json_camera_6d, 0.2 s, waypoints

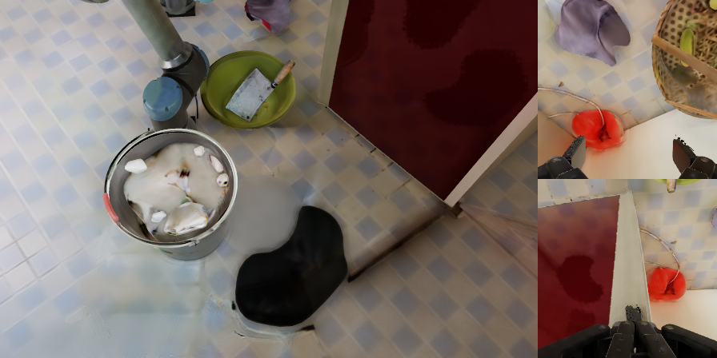R 161 -475 1109, 51 4 86, -56 -75 36, 1. L 15 -964 1479, 50 37 79, -8 -88 46, 87. Camera 1339, 0 -44 -90
{"right": {"position": [0.161, -0.475, 1.109], "rotation": [-0.656, 0.665, 0.356, -0.558, -0.746, 0.364], "gripper": 0.001}, "left": {"position": [0.015, -0.964, 1.479], "rotation": [-0.864, 0.296, 0.408, -0.084, -0.883, 0.462], "gripper": 0.087}}

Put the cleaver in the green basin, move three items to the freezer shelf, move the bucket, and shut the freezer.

{"right": {"position": [0.169, -0.484, 1.114], "rotation": [-0.656, 0.666, 0.355, -0.559, -0.745, 0.364], "gripper": 0.000}, "left": {"position": [0.015, -0.964, 1.479], "rotation": [-0.864, 0.296, 0.408, -0.084, -0.883, 0.462], "gripper": 0.087}}
